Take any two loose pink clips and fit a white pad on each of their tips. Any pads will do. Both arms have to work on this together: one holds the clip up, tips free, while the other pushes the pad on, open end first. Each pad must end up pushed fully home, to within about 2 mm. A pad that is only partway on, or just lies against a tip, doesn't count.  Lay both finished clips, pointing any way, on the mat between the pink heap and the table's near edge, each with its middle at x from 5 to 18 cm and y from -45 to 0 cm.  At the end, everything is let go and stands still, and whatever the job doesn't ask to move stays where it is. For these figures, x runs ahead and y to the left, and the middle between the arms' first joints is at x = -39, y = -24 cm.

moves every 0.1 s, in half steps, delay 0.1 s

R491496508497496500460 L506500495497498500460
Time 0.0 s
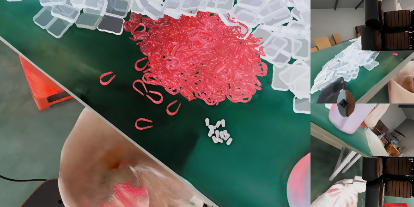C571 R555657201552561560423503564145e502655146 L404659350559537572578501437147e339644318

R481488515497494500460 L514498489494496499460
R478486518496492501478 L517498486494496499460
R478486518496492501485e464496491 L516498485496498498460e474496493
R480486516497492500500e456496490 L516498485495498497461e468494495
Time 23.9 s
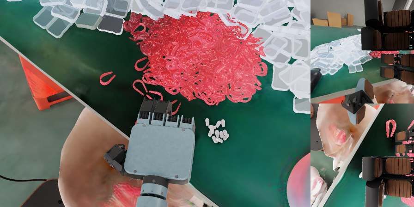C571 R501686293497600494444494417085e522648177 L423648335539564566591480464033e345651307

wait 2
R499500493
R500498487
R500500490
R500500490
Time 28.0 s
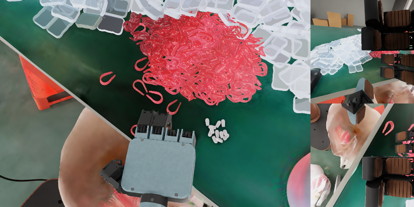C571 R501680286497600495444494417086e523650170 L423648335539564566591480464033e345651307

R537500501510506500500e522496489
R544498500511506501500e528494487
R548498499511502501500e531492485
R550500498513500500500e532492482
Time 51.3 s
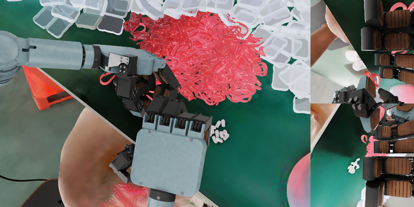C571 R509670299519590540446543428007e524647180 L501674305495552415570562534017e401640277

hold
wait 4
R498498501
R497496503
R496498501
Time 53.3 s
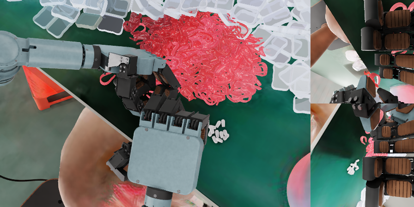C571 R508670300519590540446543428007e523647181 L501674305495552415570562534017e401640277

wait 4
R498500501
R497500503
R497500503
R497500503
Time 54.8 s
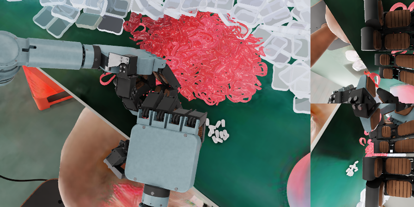C571 R507670301519590540446543428007e522647182 L501674305495552415570562534017e401640277

hold
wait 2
R500496497500500500514
R502494493500500500514
R501498494500500500506
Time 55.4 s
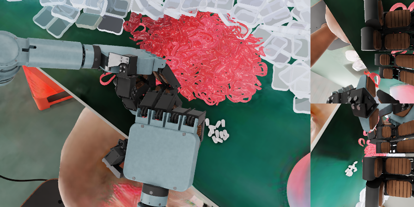C571 R506668301519590540446543428014e522647182 L501674305495552415570562534017e401640277

hold
hold
hold
R514502486e514502486
R541502462e538504458
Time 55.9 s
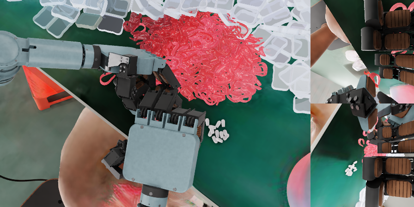C571 R507668300518590540446543428017e523647180 L501674305495552415570562534017e401640277

R544502456e540504452
R522502477e521502475
R506500495
hold
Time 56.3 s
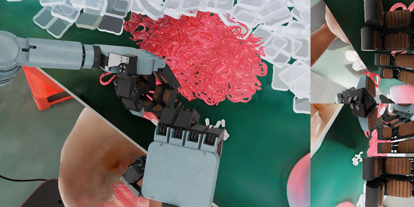C571 R514669294519590540446543428017e529647174 L501674305495552415570562534017e401640277

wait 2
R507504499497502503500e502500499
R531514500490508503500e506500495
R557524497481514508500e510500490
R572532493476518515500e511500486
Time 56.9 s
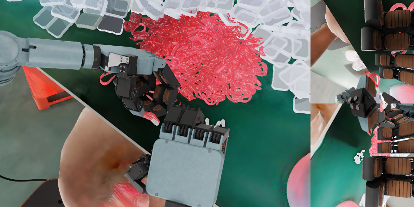C571 R518671294518592534442538427017e529647173 L501674305495552415570562534017e401640277

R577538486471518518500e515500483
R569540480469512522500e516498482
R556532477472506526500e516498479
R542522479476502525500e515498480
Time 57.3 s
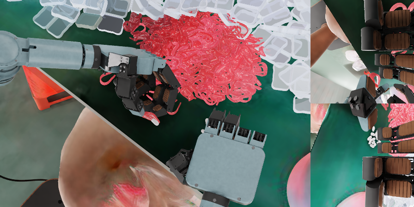C571 R533679290507599510431512429018e532647170 L501674305495552415570562534017e401640277

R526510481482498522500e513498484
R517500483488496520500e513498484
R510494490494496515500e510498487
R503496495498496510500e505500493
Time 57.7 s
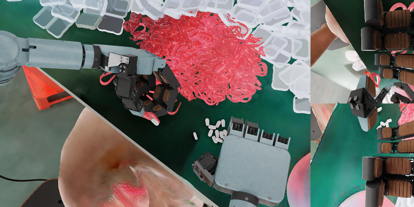C571 R538681287491600498432492427018e535647166 L501674305495552415570562534017e401640277

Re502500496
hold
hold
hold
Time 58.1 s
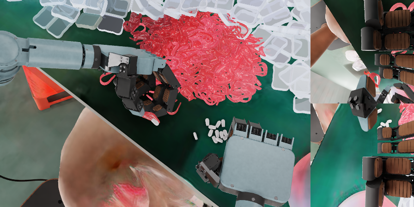C571 R538681286488599497433490426018e536647166 L501674305495552415570562534017e401640277

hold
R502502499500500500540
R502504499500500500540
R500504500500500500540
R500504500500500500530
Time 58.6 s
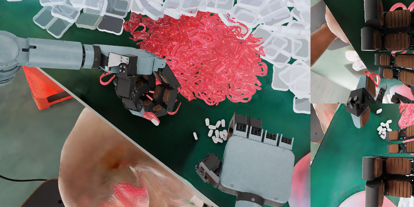C571 R538681286488599497434490426062e536647166 L501674305495552415570562534017e401640277

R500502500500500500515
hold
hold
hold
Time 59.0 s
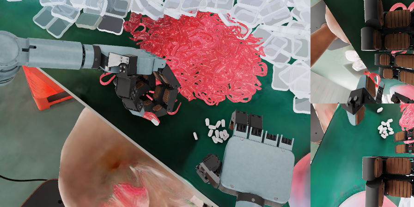C571 R539681286488599497433490426083e536647166 L501674305495552415570562534017e401640277

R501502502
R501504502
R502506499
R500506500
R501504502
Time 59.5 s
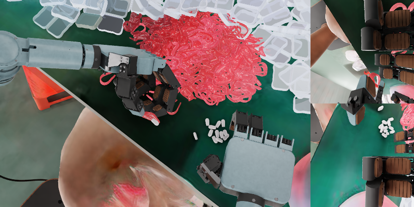C571 R539682286488599497433490426083e535647166 L501674305495552415570562534017e401640277

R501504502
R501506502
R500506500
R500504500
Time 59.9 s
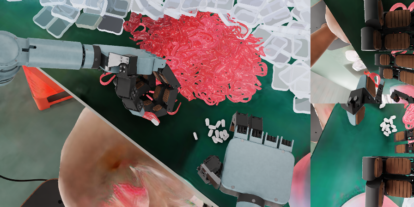C571 R539684286488599497433490426083e535647166 L501674305495552415570562534017e401640277

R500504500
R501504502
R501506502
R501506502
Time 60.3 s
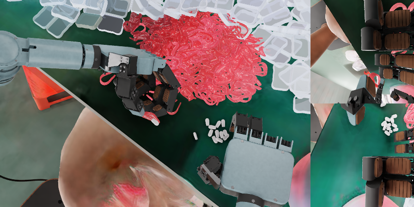C571 R539685286488599497433490426083e535647166 L501674305495552415570562534017e401640277

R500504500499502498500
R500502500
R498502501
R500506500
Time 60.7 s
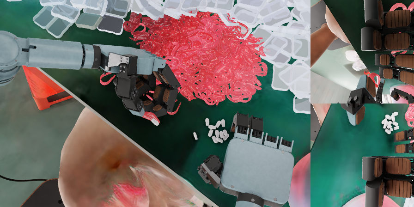C571 R540685286489599496432490427083e535647166 L501674305495552415570562534017e401640277

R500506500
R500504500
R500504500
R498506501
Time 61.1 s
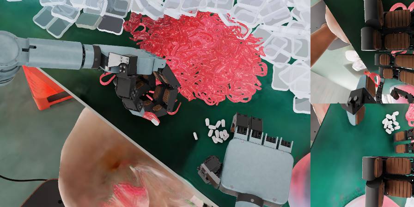C571 R540686286489599497432490427083e535647166 L501674305495552415570562534017e401640277

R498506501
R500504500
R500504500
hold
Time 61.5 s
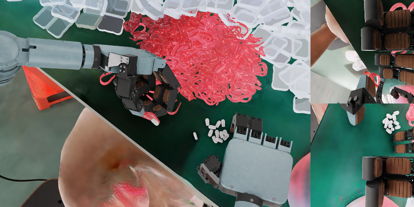C571 R540686286489599497432490427082e535647166 L501674305495552415570562534017e401640277

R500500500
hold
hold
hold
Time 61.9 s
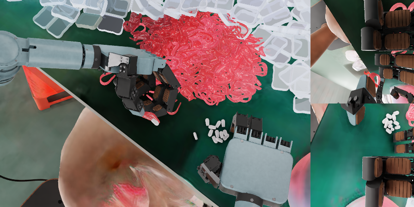C571 R540686286489599497432490427082e535647166 L501674305495552415570562534017e401640277

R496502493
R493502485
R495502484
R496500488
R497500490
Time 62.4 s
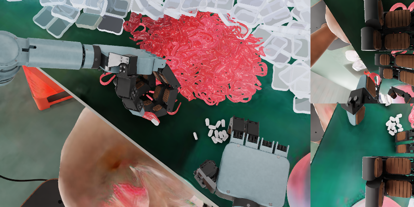C571 R538686284489599497433490427086e534648164 L501674305495552415570562534017e401640277

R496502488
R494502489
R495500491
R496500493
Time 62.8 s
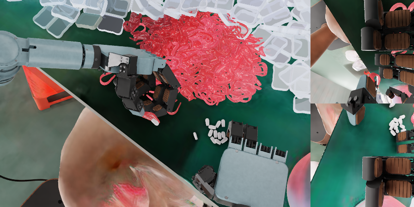C571 R537686282489599497433490427088e534648162 L501674305495552415570562534017e401640277

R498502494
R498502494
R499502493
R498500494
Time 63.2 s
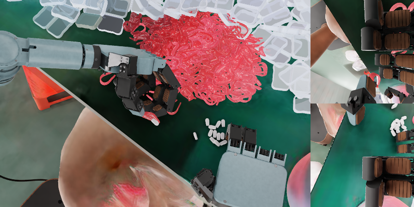C571 R537686281489599497433490427087e534648161 L501674305495552415570562534017e401640277

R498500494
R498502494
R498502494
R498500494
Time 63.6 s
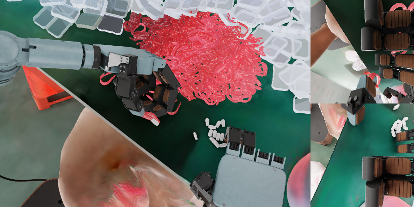C571 R536686279489599497433490427087e534649159 L501674305495552415570562534017e401640277

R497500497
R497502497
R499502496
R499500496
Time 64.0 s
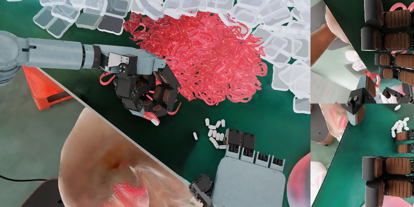C571 R536686278489599497433490427087e533649159 L501674305495552415570562534017e401640277

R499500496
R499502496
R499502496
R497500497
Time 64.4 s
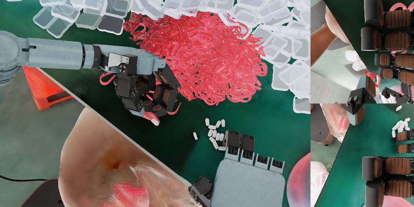C571 R535686278489599497433490426087e533649158 L501674305495552415570562534017e401640277

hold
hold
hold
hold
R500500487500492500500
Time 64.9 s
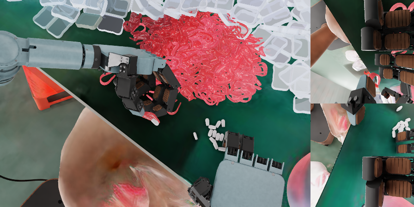C571 R535686277489599497433490427087e534649157 L501674305495552415570562534017e401640277

R498500476500484500500
R502502483500490500500
R503502482499492498500
R503500475499486498500
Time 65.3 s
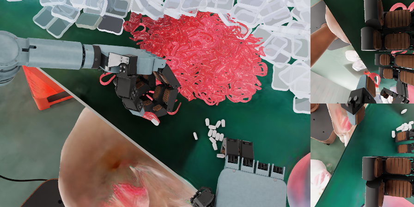C571 R535687274488599496439490422087e537647153 L501674305495552415570562534017e401640277

R495500481500500500500
R490502488500516497500
R477502493503520503500
R478502495500520503500
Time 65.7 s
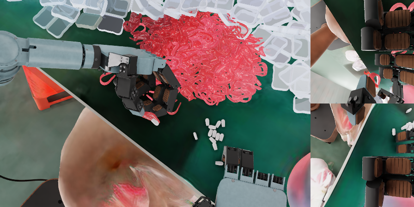C571 R535687270490599497436491424087e535648150 L501674305495552415570562534017e401640277

R479502494500520503500
R475500495501518504500
R479500496500520500500
R477500501500520500500
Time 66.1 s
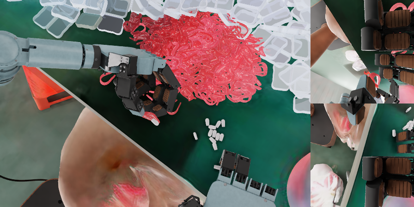C571 R531687269489599498425491435088e525652151 L501674305495552415570562534017e401640277

R477500501501520502500
R480500501501520502500
R478502502500520500500
R478500502500520500500
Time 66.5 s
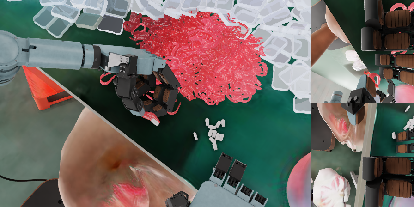C571 R527687268489599500415491448088e515654154 L501674305495552415570562534017e401640277

R482500494501512502500
R483500488
R488500489
R491500489
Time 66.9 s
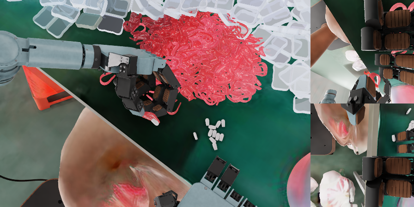C571 R523687267488599502412491454088e509655156 L501674305495552415570562534017e401640277

R491502489
R491502489
R494500492
R497500497
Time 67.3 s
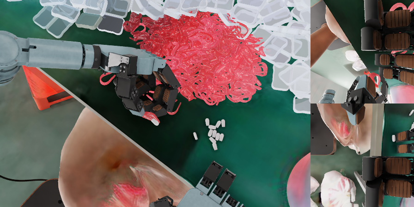C571 R521687265488599502412491454088e508655154 L501674305495552415570562534017e401640277

hold
R503498503
R505498506
R505498506
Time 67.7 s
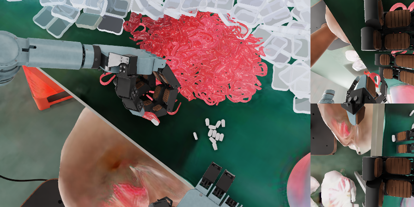C571 R521687265488599502412490454087e508655154 L501674305495552415570562534017e401640277

R504494505
R503490503
R501482502
R498474501
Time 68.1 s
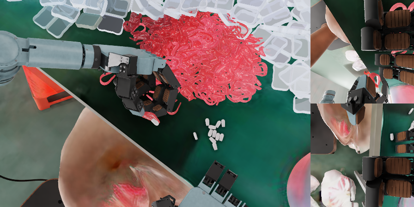C571 R523686265489599501412491454086e508655154 L501674305495552415570562534017e401640277

R498484501
R500496500
hold
hold
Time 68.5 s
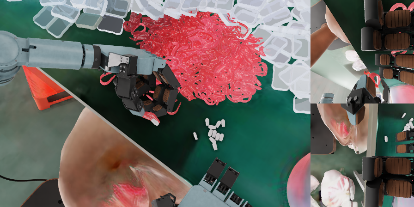C571 R523683266489599501412491454086e508655155 L501674305495552415570562534017e401640277

R501496504502498499500e504500502
R503484516506494495500e518498503
R503472529515488490500e533498506
R502462540520480486500e549494506
R499460542520474481500e562490509
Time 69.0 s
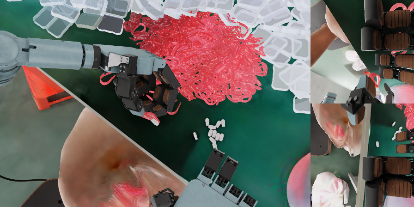C571 R522678271492599509415498447086e513654155 L501674305495552415570562534017e401640277

R494462541520468481500e572484509
R492472535516464479500e576480508
R493486526511464478500e579474508
R497504515503464482500e576468508
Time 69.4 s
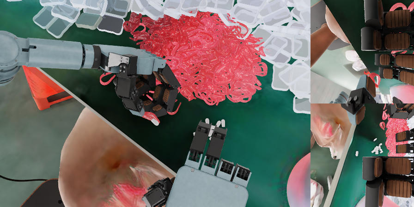C571 R520671279501597523432517429086e527651157 L501674305495552415570562534017e401640277

R507520502498466481500e575464503
R519534492492470484500e571462502
R530542486487474485500e562460501
R537540482486482486500e550464498
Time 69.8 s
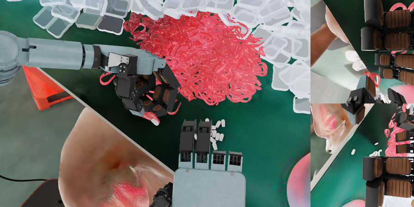C571 R520676279505598521454521414086e542644158 L501674305495552415570562534017e401640277

R539536481487488490500e539470497
R534528485488492492500e529476497
R522516489493496495500e516486497
R509504495e506494498
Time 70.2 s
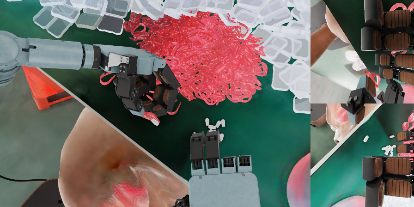C571 R527683276511599513464516408086e550638158 L501674305495552415570562534017e401640277

hold
hold
hold
hold
R500502500500500500460
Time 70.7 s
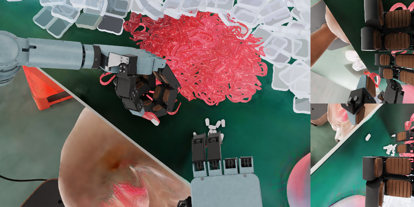C571 R528683276511599512464515408086e551637158 L501674305495552415570562534017e401640277

R500504503500500500460
R500502503500500500479
R500500500502500499485
R500500500500500500495
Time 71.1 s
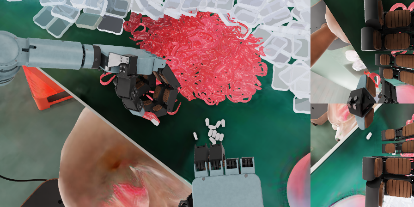C571 R529684276512599512464516408030e551637158 L501674305495552415570562534017e401640277

hold
hold
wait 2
L499500498e498502501
L498500494502504499500e498502501
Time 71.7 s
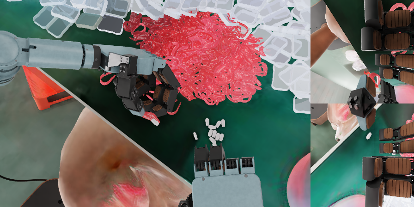C571 R529684276512599512464516408026e551637158 L501674305495552415570562534017e401640277

L497502490505508496500e498502501
L497502487506510495500e497502500
L495502484508512494500e496504498
L494502479508514491500e493504498
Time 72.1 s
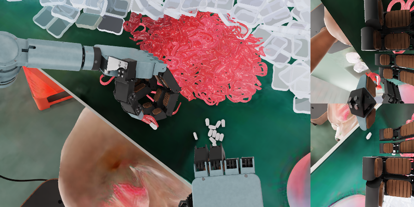C571 R529684276512599512464516408026e551637158 L501674303491557418575558533017e401640277

L494502477510516490500e493506498
L494502477514516489500e492506496
L492502478517516486500e492506496
L491500476516516485500e492506496
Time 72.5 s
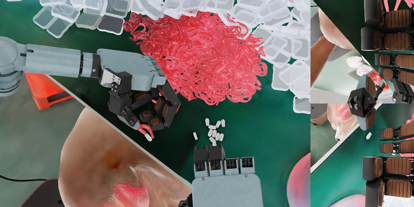C571 R529684276512599512464516408026e551637158 L499674298487566426583548528017e399641277

L492498478516516482500e492506499
L495500481519516479500e492506499
L496498485521514478500e492506499
L497496487519512476500e489508499
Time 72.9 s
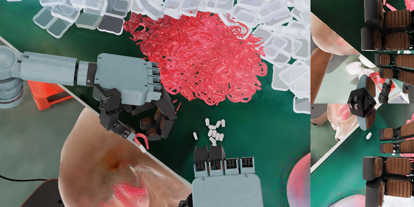C571 R529684276512599512464516408026e551637158 L498674294489579439592531524017e398643276

L498494491521508475500e489508499
L499494496521506475500e489508496
L499494498521504475500e490506498
L499492506523500474500e490506498
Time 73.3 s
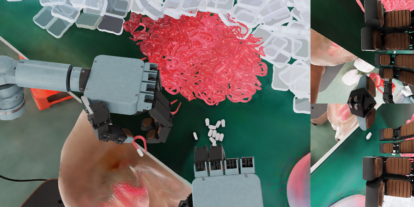C571 R529684276512599512464516408026e551637158 L498673293503589455597508521017e396644276

L499490508521498475500e490506498
L499492511519496476500e490506498
L500490516519492476500e490506498
L498490517519490479500e490506498
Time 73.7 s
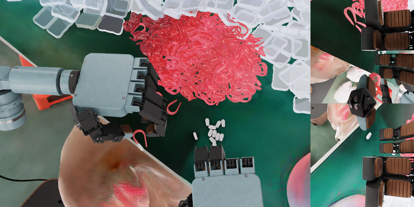C571 R529684276512599512464516408026e551637158 L498671296522593472596485524017e394645276

L498492517516490482500e492506499
L498492520515490483500e493504501
L496492521514490486500e494504499
L495492519513490487500e494504499
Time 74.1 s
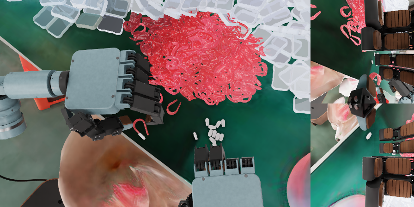C571 R529684276512599512464516408026e551637158 L498669301537592487590468528017e392646275

L497494515510492490500e494502499
L496496511506492492500e496502498
L495498509505494493500e496502498
L498500504e498500501
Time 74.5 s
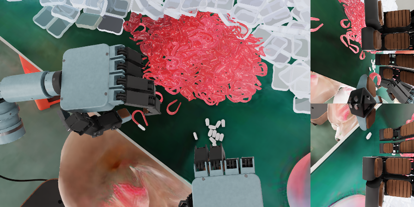C571 R529684276512599512464516408026e551637158 L497668304544590497586459531017e391647275

Le500500500
hold
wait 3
R504504502500500497494
R508506504502500496494
